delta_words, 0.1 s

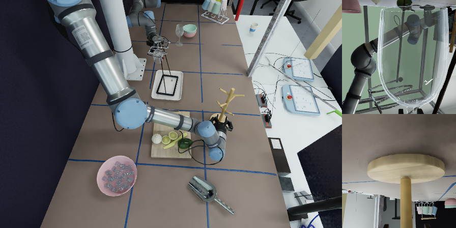R 316 904 596, 31 31 90, -95 0 32, 50. L -87 708 1044, 25 -25 -93, 97 0 26, 22. Camera 1001, 0 82 57, 100 0 0

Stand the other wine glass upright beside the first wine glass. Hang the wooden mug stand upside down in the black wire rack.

R right 11 down 12 away 32 tipaway 0 close 1 L right 2 up 2 near 6 tipaway 0 close 22
